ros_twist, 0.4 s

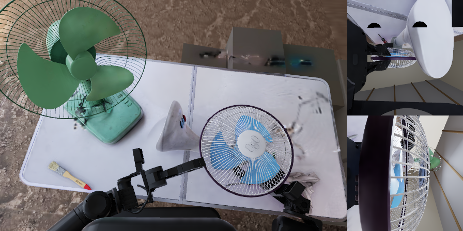R 334 -268 71, 68 73 -4, 73 -68 9, 85. L 275 -123 145, 31 -95 3, -3 2 100, 17. Camera 140 -13 864, 38 -3 -92, 0 -100 3

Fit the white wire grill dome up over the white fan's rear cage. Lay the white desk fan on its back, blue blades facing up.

right_twist: {linear: {x: 0.001, y: 0.000, z: 0.000}, angular: {x: 0.00, y: 0.00, z: 0.00}}
right_gripper: {position: 0.045}
left_twist: {linear: {x: -0.002, y: 0.003, z: -0.004}, angular: {x: -0.02, y: -0.01, z: 0.00}}
left_gripper: {position: 0.032}
